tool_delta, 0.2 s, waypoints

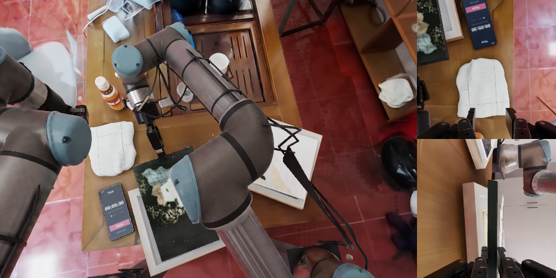R -144 767 186, 33 33 -88, 8 -94 -32, 16. L -350 618 229, 0 100 0, -99 0 -13, 43. Camera 851, 0 95 30, 100 0 0

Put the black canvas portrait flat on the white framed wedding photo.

R500489503503500500485 L500500500500500500501
